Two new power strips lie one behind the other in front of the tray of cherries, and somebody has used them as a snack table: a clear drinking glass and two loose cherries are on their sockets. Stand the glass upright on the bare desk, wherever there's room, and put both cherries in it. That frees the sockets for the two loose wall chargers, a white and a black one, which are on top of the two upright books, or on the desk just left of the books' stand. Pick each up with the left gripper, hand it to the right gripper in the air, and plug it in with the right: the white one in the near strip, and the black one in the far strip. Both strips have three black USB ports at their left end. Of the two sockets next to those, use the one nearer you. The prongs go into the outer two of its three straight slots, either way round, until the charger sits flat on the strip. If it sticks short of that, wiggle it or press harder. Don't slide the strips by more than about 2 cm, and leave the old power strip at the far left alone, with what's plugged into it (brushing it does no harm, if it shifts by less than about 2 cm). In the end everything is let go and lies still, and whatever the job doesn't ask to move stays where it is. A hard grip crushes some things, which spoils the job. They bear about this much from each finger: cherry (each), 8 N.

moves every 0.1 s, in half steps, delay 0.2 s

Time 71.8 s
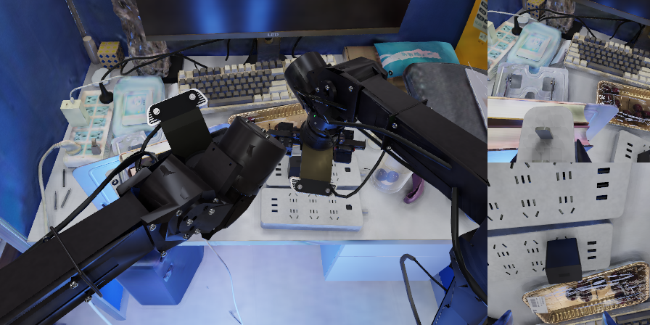C556 R527644347492598520402489518061 L477612328475548584591482537029

R502470453468526524500 L533504460514506452490
R501470455468526526500 L534510466512506451490
R497474454468528526500 L535514479512508451490
R495478456468528526500 L537518487512508451490
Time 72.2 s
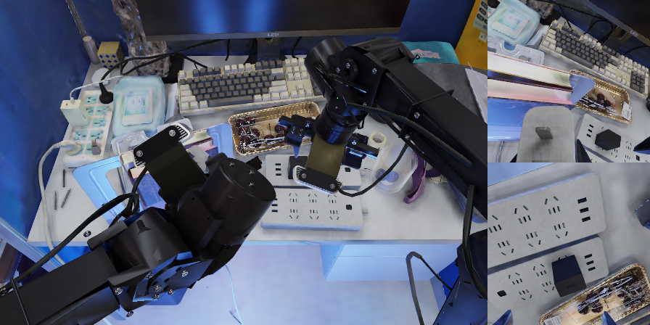C556 R528638340481598506409480536061 L482614319490546588583455533029

R488482459470526526500 L537520491512508451490
R485486462470526526500 L539520492512508451490
R482488461470526526500 L539518492514510452490
R483488462468528528500 L539516492515510450490
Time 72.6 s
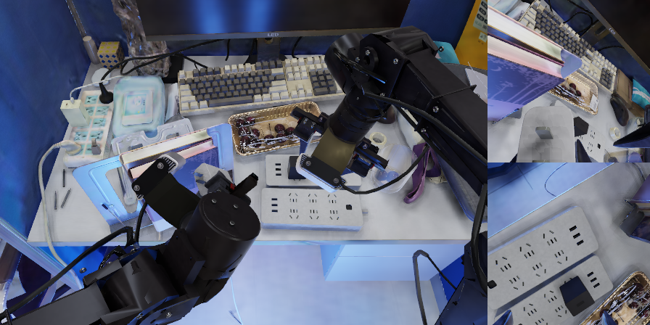C556 R527634334467594494420475554061 L486619317504540591569433527029

R482486461468528528500 L539514490515510450490
R481486463468528528500 L539514490515510450490
R481486463468528528506 L539514490515510450490
R483486464468528528506 L539512492515510450490
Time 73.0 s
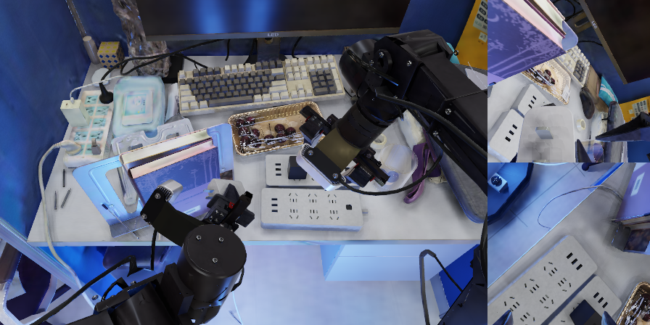C556 R525632328452587485434476571061 L491625314516531594549415519029

R481484465470528528500 L539514490515510450490
R480482467470528528500 L537514489515510450490
R480482469470528528500 L537512487517510450490
R480482469470526528500 L535510487516510452490
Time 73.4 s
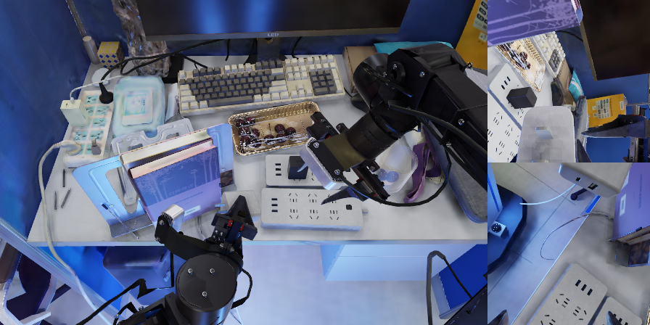C556 R523630322438576481451481585066 L497630313525518595525404511029

R484486480479518520500 L526500491511510466490
R485486483481516521500 L522496492510510470490
R485486483481518521500 L524500493510510470490
R488486481479518520500 L525508489510510473490
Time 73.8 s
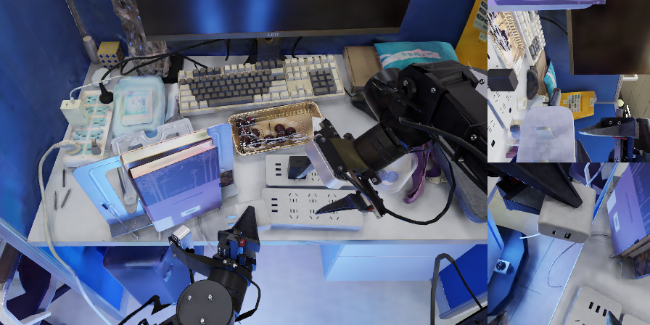C556 R521629317428566480464488593066 L500633312529506596504400505029

R487486485481516521505 L520500490508510479490
R489488485482514519505 L514492493508508483490
R487486485484514519500 L513494495507508487490
R488486487486512518500 L514496493506508491490
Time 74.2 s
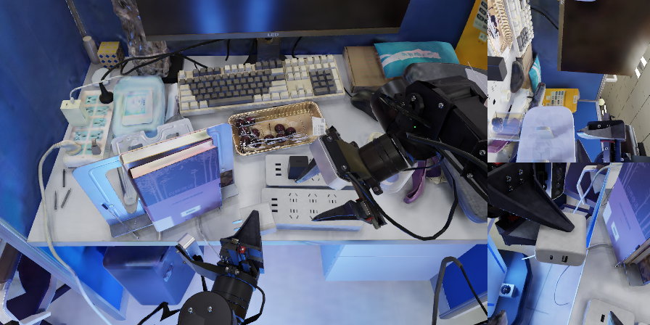C556 R520627314420558482475496597071 L503635311530499595492400501029

R490486490487512516500 L512496492503508495490
R491488492487510514500 L509494494503508496490
R493490494491508512500 L509496496503506496490
R493492496494504509500 L509494496503506496490
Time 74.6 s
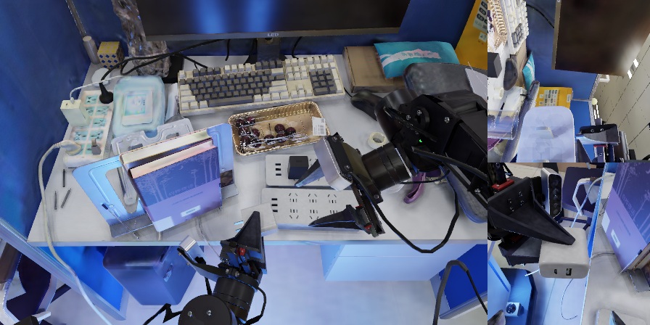C556 R519626312416552484482501598071 L503635311530497595488401500029

R494492499496502507500 L509494496502506498490
R494494499496500507500 L509496496502506498490
R494494499496500507500 L507498497
R494494499496500507500
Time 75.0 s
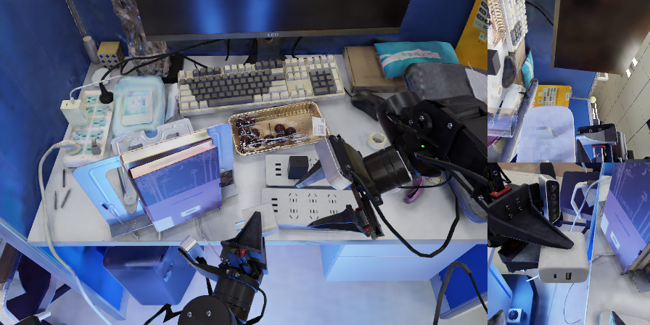C556 R519626312415551485483502599071 L504635310532496595488401500029

R496496499
hold
hold
hold
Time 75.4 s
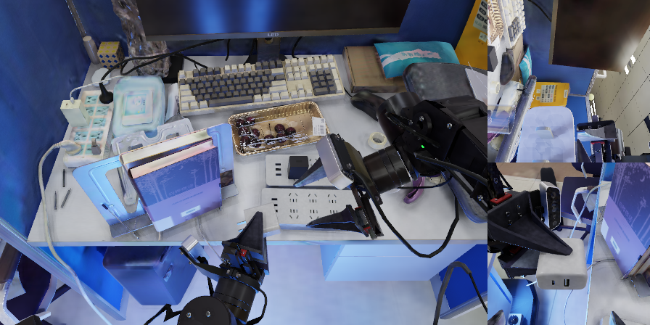C556 R518625312414548484483502599071 L504634310533495594487401499029

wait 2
R494506499
R486510499
R472520496502498500492
R464522495502498498492
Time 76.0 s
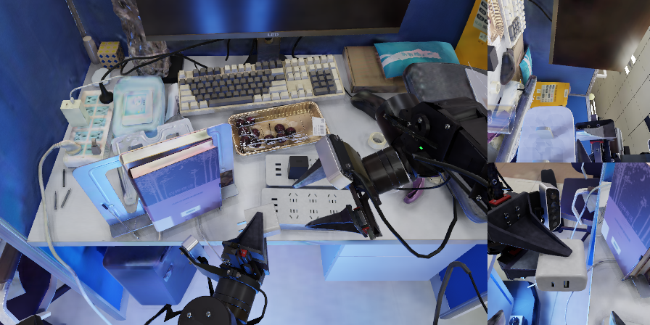C556 R517626312414548484483504599071 L504635310533495594487401499029

R472518498502500498495
R479514502
R482516500
R480516500
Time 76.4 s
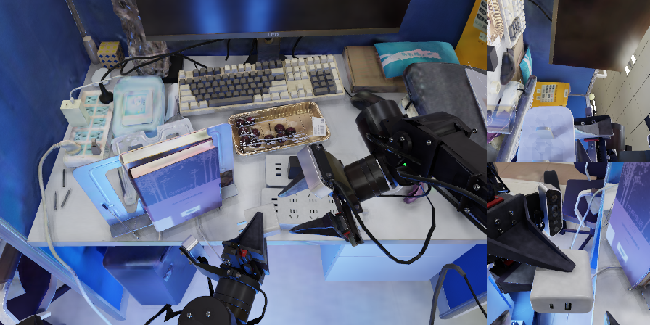C556 R511630310413547482482504598063 L504635310533495594487401499029

R487512501
R489510504
R489510502
R487510501
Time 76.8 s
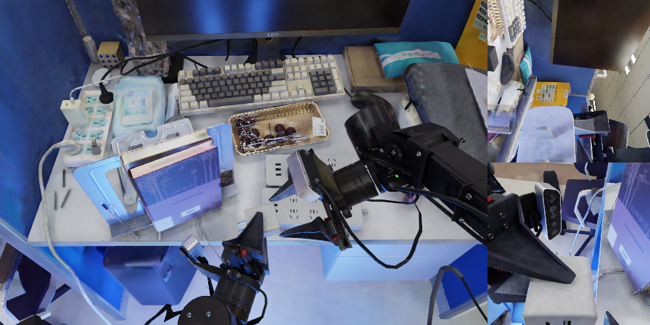C556 R508632310414547482482504598063 L504635310533495594487401499029

R491508502
R491506502
R493506503
R495506503505500497460
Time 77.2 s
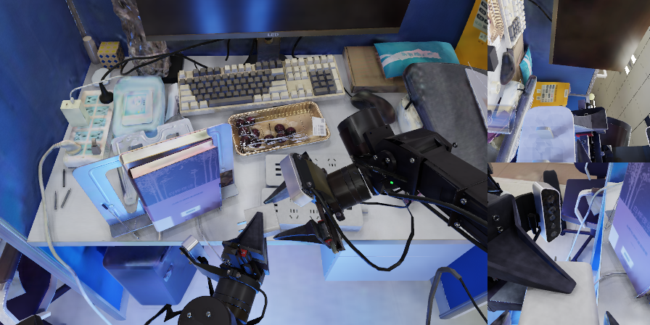C556 R506633309414547482482504598063 L504635310533495594487401499029

R499504504505502497460
R499502504503502496460
R500502502502500498460
R500502502503500496460
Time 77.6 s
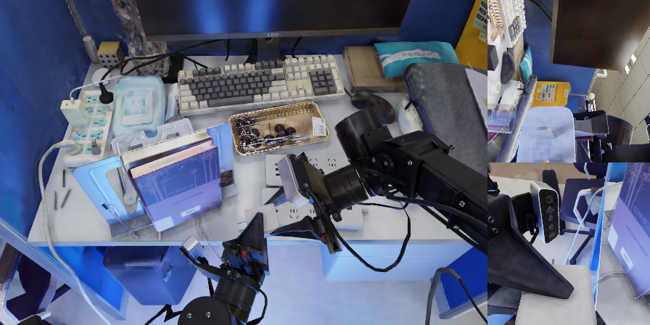C556 R505633309414547483482504598048 L504635310533495594487401499029

R500502502503500496460
hold
hold
R502504502
